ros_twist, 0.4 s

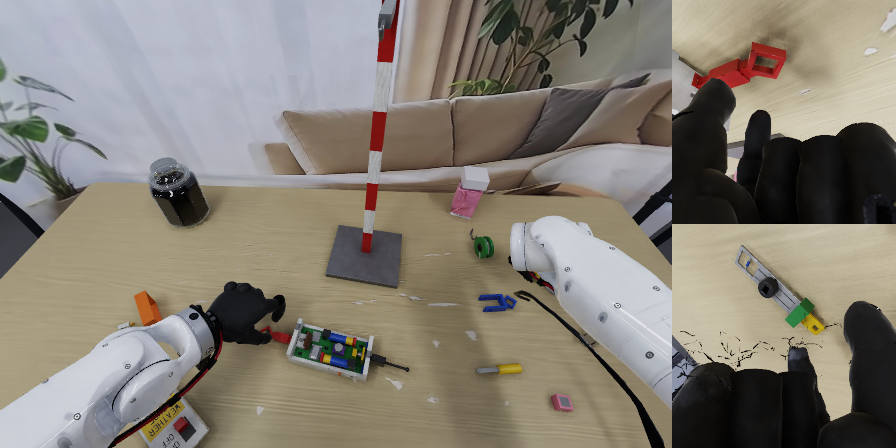R 534 -449 61, 6 5 -100, -54 84 1, 41, tips 3 -121 208, 15 -166 198, -4 -128 129, 4 -129 100, 23 -132 101. L 416 121 50, -13 -48 -87, 97 -24 -1, 24, tips -13 144 194, -2 168 185, -21 139 96, -6 135 87, 10 128 81. Camera 161 -12 621, 68 1 -74, 0 -100 -1

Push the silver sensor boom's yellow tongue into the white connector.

right_twist: {linear: {x: 0.001, y: -0.019, z: -0.005}, angular: {x: -0.02, y: 0.01, z: -0.05}}
right_gripper: {position: 0.039}
right_thumb: {thumb_x: 0.000, thumb_y: 0.000, thumb_z: 0.000}
right_index: {index_x: 0.000, index_y: 0.000, index_z: 0.000}
right_middle: {middle_x: 0.000, middle_y: 0.000, middle_z: 0.000}
right_ring: {ring_x: 0.000, ring_y: 0.000, ring_z: 0.000}
right_little: {little_x: 0.000, little_y: 0.000, little_z: 0.000}
left_twist: {linear: {x: 0.001, y: 0.002, z: 0.006}, angular: {x: 0.00, y: 0.00, z: 0.00}}
left_gripper: {position: 0.028}
left_thumb: {thumb_x: 0.000, thumb_y: 0.000, thumb_z: 0.000}
left_index: {index_x: 0.000, index_y: 0.000, index_z: 0.000}
left_middle: {middle_x: 0.000, middle_y: 0.000, middle_z: 0.000}
left_ring: {ring_x: 0.000, ring_y: 0.000, ring_z: 0.000}
left_little: {little_x: 0.000, little_y: 0.000, little_z: 0.000}
